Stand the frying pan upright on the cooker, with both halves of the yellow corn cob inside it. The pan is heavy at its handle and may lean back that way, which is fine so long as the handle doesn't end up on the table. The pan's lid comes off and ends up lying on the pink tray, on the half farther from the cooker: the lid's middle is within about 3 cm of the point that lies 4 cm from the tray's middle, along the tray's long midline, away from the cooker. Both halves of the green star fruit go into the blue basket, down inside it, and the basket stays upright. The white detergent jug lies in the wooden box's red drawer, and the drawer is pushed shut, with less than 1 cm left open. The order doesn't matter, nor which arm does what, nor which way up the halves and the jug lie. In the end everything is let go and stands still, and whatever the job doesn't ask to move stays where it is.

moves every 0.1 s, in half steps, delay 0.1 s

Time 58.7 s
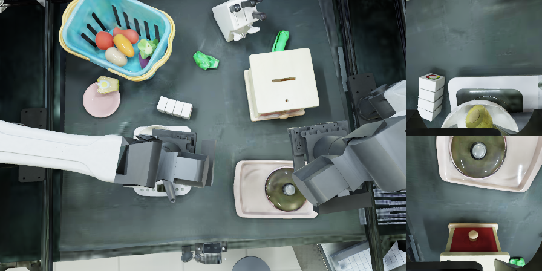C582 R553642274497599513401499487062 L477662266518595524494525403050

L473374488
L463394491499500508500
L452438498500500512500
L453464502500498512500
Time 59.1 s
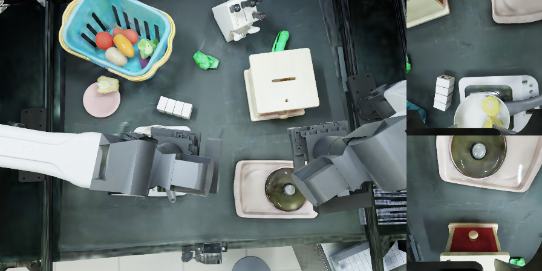C582 R553642274497599513401499487062 L479646265522595523494525403050

L462476501501498510500
L472478498
L478478497
L482478498
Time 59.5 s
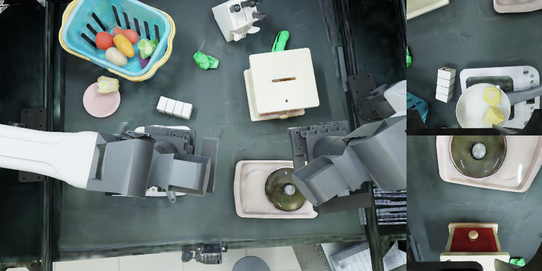C582 R553642274497599513401499487062 L476645265517596524493525404050

L486478496
L492480497
L496482497
L498488498
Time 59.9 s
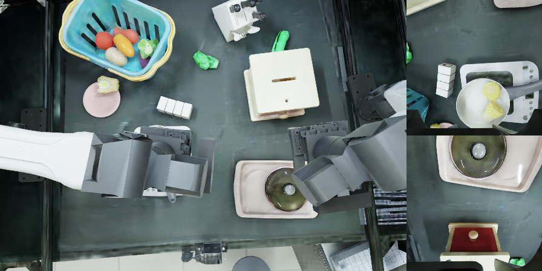C582 R553642274497599513401499487062 L474643265515596524493525403050

hold
hold
L502504500
L502504500
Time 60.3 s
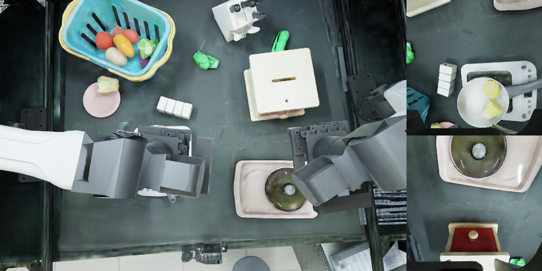C582 R553642274497599513401499487062 L474642265517596524494525403050

L502504500
L502504500
L502504500
L502504500
